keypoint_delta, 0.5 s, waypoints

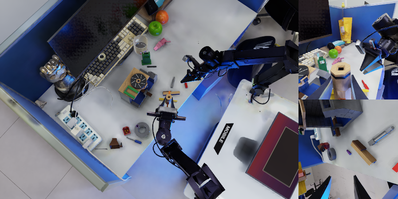R 172 1208 431, -73 61 -31, 52 79 33, 33. L 85 1119 314, 15 -2 99, 99 2 -15, 26. Camera 1332, 0 96 27, 100 0 0

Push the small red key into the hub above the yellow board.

R491495458528566573548535572 L502503490477503504504504498
